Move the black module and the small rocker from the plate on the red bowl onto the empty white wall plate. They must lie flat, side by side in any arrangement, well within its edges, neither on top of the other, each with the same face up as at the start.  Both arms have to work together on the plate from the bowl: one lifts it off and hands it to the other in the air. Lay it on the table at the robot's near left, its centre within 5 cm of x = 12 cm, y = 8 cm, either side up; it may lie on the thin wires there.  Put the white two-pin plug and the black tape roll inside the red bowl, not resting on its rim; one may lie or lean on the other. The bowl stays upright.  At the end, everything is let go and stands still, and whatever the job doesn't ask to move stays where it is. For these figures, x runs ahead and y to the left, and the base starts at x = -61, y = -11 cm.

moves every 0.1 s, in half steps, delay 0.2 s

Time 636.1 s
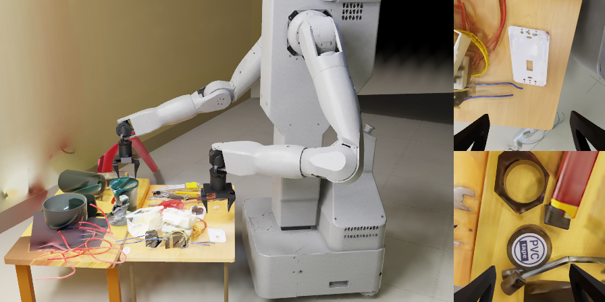C520 R391713743503598483402500478067e492627765 L491703646498600507599501510074e588637593 E500560

R496512500
R496512498
R498514498
R498514500
R498508500
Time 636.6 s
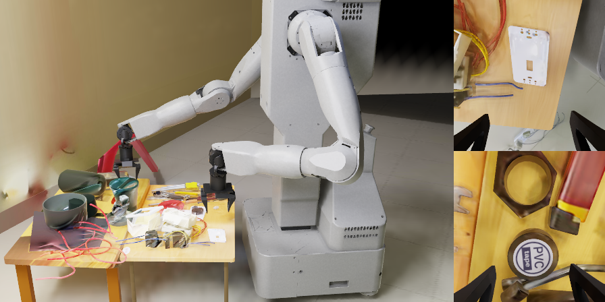C520 R391717743504598483402500479067e491626763 L491703646498600507599501510074e588637593 E500560

hold
hold
R496500500
R496500502
hold
hold
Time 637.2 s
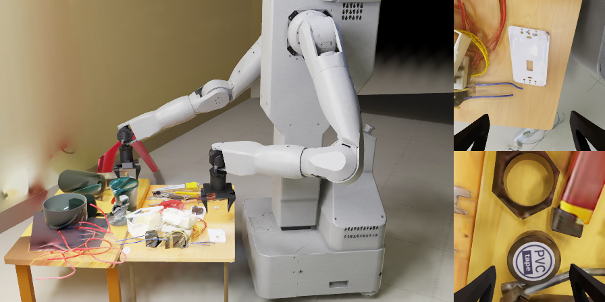C520 R391719743504598483402500478067e490625762 L491703646498600507599501510074e588637593 E500560

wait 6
R500508498
R500514496
R503518494
R501518492
R501518494
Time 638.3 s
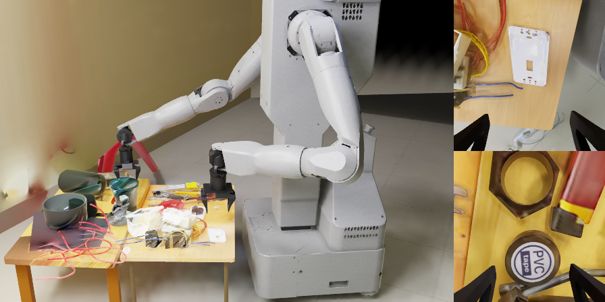C520 R391720743504598483402500478067e489624761 L491703646498600507599501510074e588637593 E500560

R498516496
R498516498
R498516498
R500510496
R500504496
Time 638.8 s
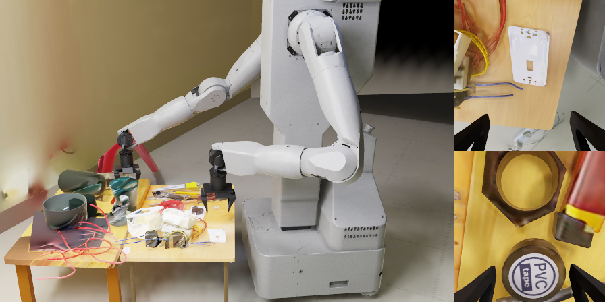C520 R391724743504598483402500478067e486622758 L491703646498600507599501510074e588637593 E500560

hold
hold
R500502498500498500460
R500502498500498500460
R500502500500500500460
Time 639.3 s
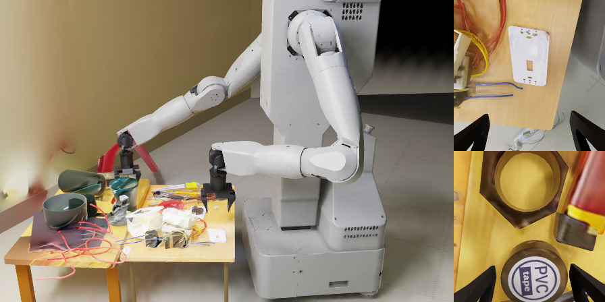C520 R391725743504598483402500478061e485621757 L491703646498600507599501510074e588637593 E500560

R500502500500500500460
R500504500500500500460
R498490500
R500478500
R503452494
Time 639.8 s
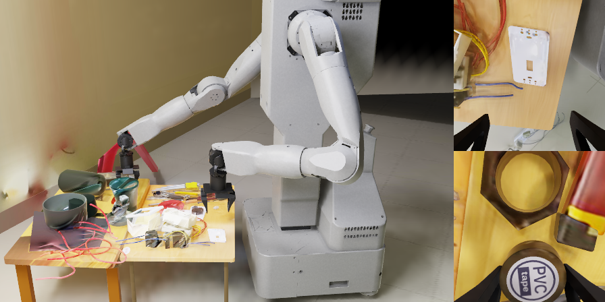C520 R391725742504598483403500477055e486621758 L491703646498600507599501510074e588637593 E500560

R514440499498504500490
R539464490494508499490
R559490478492510499490
R574508465490510497490
R557514474494506497490
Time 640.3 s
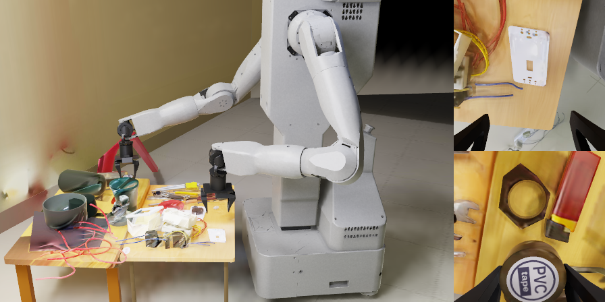C520 R393711739502598480402498480055e496630765 L491703646498600507599501510074e588637593 E500560

R553510473494506497490
R554498465490510499490
R559492456488512501490
R547504473492508499490
R555512473494506497490
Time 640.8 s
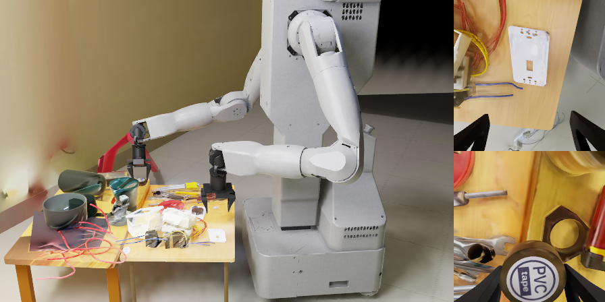C520 R408711730502596474401498487055e511640768 L491703646498600507599501510074e588637593 E500560

R560506468492510497490
R564498458488510499490
R552504467492506497490e545520509
R553506469492506497490e545520509
R556500467492510499490
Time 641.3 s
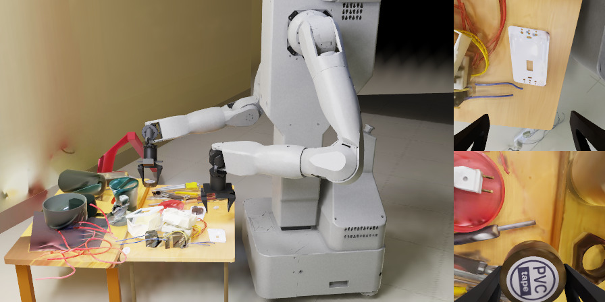C520 R421711722500594467400498495055e524647769 L491703646498600507599501510074e588637593 E500560

R558494464490512501490
R549506471492508497490
R554510467492506497490
R552504463492508499490
R552500463490508501490
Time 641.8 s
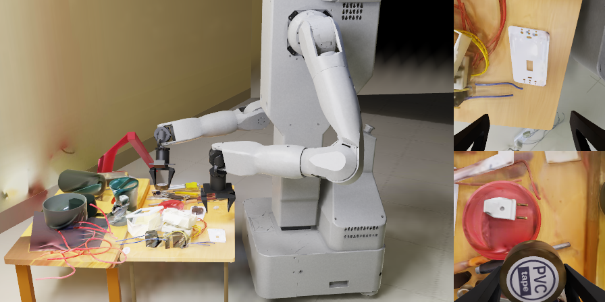C520 R433712715499592462400500502055e537651769 L491703646498600507599501510074e588637593 E500560

R543504470492508499490
R530522485496506498490
R513530493
R504528496
R504522498
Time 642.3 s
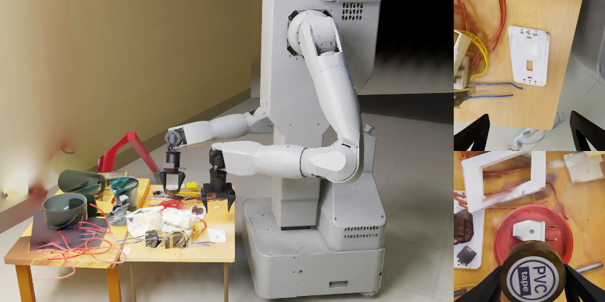C520 R443713708497590457400500507055e547653766 L491703646498600507599501510074e588637593 E500560

R504514498
R502514498
R500516498
R500520498
R500518498
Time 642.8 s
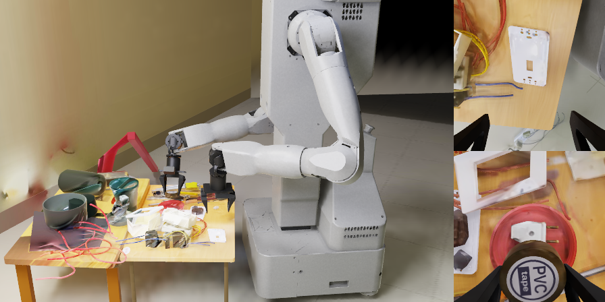C520 R443716708496590457400499508055e547654765 L491703646498600507599501510074e588637593 E500560

R500516500
R500510500
R500506500
hold
hold
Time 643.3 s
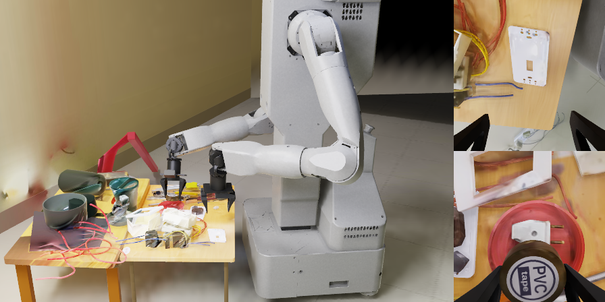C520 R444720708497590458400500508055e547654765 L491703646498600507599501510074e588637593 E500560

hold
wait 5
R498512498498500500490
R494522495
R496526498
R496520498
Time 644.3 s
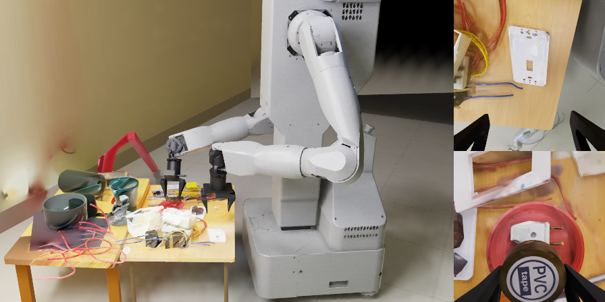C520 R443721708497590456400500508055e547654765 L491703646498600507599501510074e588637593 E500560

R496512498
R498512500
R498514500
R498512502
R498512502
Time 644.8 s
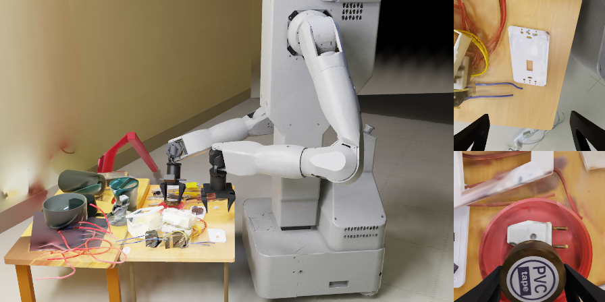C520 R443725708497590456400500508055e546654763 L491703646498600507599501510074e588637593 E500560

R496512502
R498510502
R498506500
hold
hold
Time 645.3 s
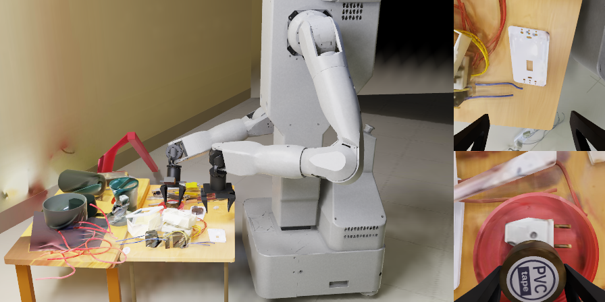C520 R443728708497590456400500508055e546654763 L491703646498600507599501510074e588637593 E500560

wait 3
R498502500500500500514
R500502500500500500508
R500502500500500500507
hold
hold
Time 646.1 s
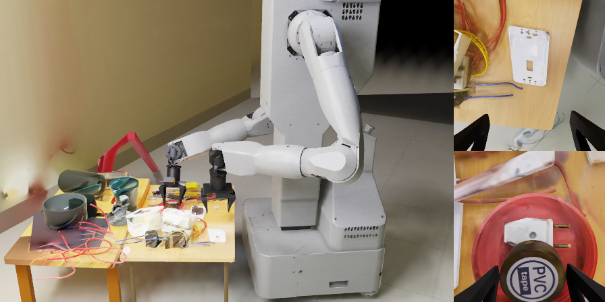C520 R443728708497590456400500508062e545653763 L491703646498600507599501510074e588637593 E500560

hold
R500490500
R500478500
R500452502
R500432502
R505424507514498499508
R515428512528494499508
R515442508534492499513
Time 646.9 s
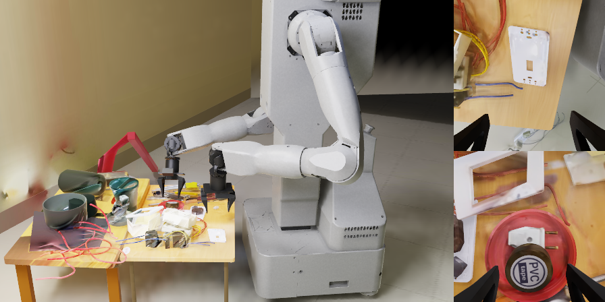C520 R442716707497590457400500508063e545653765 L491703646498600507599501510074e588637593 E500560

R509454507538492502510
R505460511538494504514e452488539
R507464509536494502509e450486539
R500474520530496501509
R492478515520498504505
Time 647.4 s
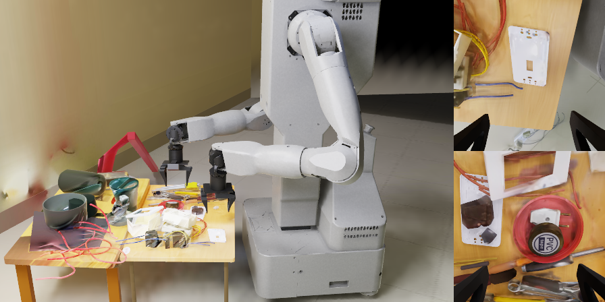C520 R449704707501599487400502501083e540652771 L491703646498600507599501510074e588637593 E500560

R495490510510498503500
R498498504
hold
R502502502
R504504502
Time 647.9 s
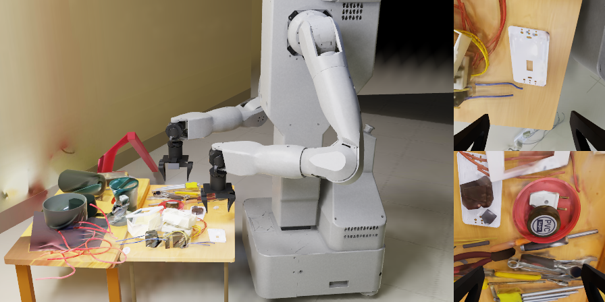C520 R448700710500600499400500499089e534650775 L491703646498600507599501510074e588637593 E500560

R504504502
hold
hold
hold
hold
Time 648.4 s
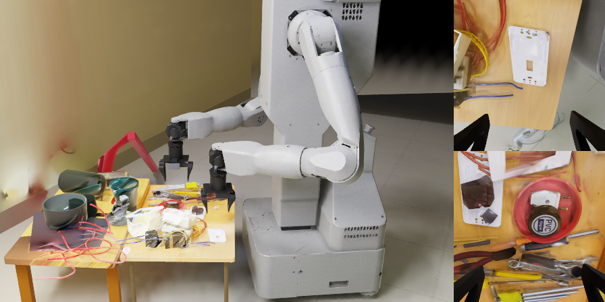C520 R449700710500600499400500499089e534650775 L491703646498600507599501510074e588637593 E500560

hold
hold
hold
hold
hold
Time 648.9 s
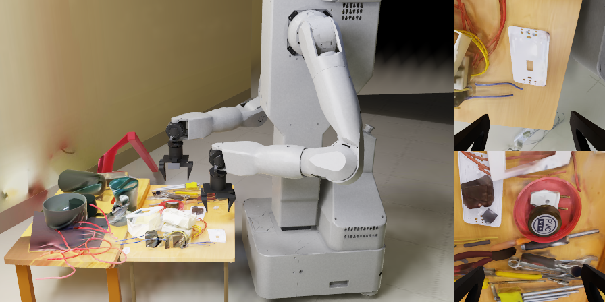C520 R449700710500600499400500499089e534650775 L491703646498600507599501510074e588637593 E500560

done
